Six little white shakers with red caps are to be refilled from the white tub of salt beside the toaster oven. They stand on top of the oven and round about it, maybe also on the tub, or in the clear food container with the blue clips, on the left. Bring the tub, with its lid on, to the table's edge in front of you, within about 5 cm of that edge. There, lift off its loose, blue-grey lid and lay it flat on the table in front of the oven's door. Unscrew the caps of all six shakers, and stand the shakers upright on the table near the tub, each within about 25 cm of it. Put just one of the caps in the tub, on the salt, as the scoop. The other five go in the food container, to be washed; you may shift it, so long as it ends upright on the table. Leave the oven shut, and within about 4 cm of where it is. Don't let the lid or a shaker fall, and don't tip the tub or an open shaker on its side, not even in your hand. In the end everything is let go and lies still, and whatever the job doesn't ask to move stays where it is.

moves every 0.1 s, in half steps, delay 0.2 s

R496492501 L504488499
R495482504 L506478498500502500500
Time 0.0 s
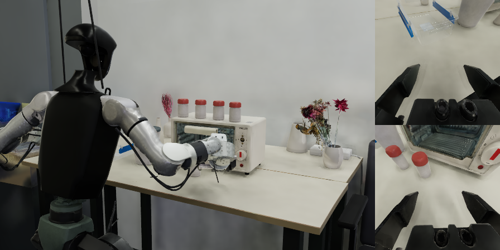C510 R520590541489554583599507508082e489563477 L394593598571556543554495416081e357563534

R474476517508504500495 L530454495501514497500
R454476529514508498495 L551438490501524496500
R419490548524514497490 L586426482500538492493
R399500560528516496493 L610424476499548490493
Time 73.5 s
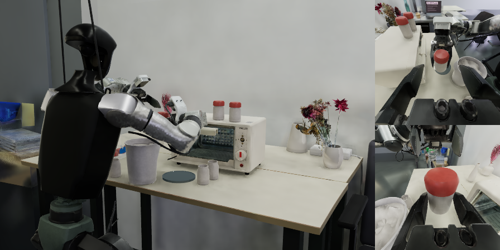C510 R475561578426522564565501576041e497555506 L469546582573541445440499420065e402538581

hold
hold
hold
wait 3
L507504496
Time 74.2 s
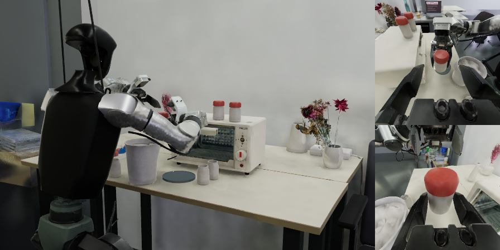C510 R476561578426522564565502576041e497555506 L469546582573541445440499420065e402538581

L514508490
L528516477
L540524467
L545528463
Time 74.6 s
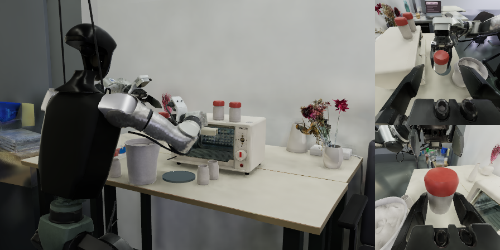C510 R476561578426521564566502575041e497555506 L471546581573541445440499420065e403539581

L544528466
L530524476
L521518485
L509510495
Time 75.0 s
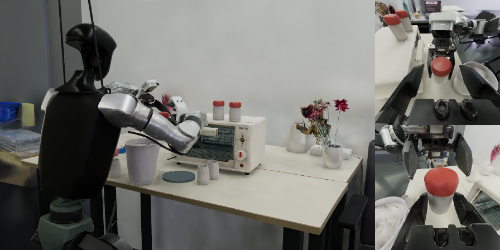C510 R476561578426521564566502575041e497555506 L479550574572541444439499421065e406541580

L504506499
L501504502500500500465
L501504502500500500465
L501504502500500500477
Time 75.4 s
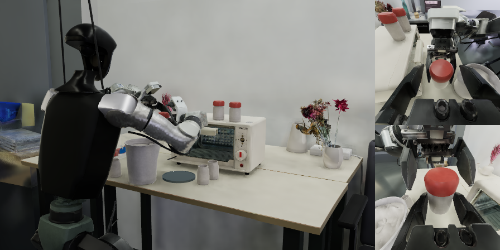C510 R476561578426521564566502575041e497555506 L480551573572541444440499420053e408542580

L500504500500500500489
L499504498501500502489
L499504498501500502489
hold
